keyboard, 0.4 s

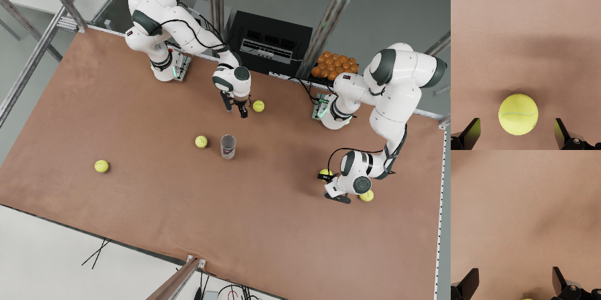R 79 1332 638, 2 100 -2, -36 2 93, 88. L 540 1337 244, 3 97 24, -96 -3 26, 89. Camera 1433, 0 96 29, 100 0 0

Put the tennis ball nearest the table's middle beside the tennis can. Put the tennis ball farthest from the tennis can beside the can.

R> d52 f3 w20 q1
